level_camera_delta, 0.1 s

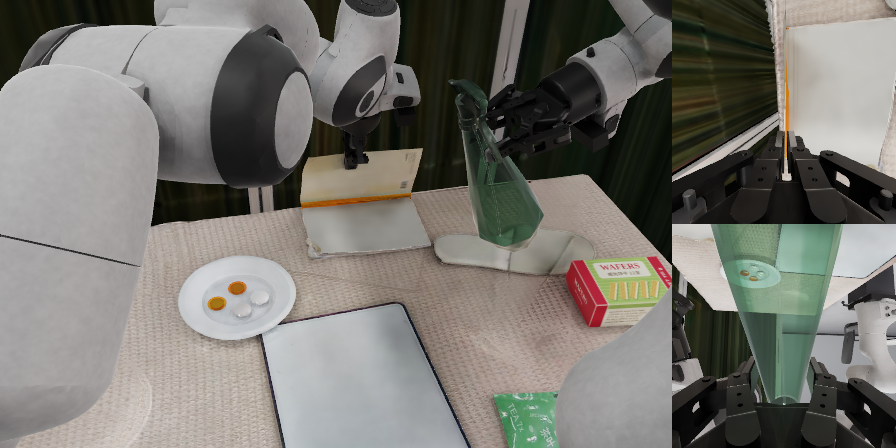R 204 453 746, -87 35 -35, 37 0 -93, 43. L 26 595 921, -6 94 33, 15 34 -93, 3. Camera 726, 0 62 78, 100 0 0

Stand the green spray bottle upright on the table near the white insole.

R495485486487497524460 L500500500500500500497
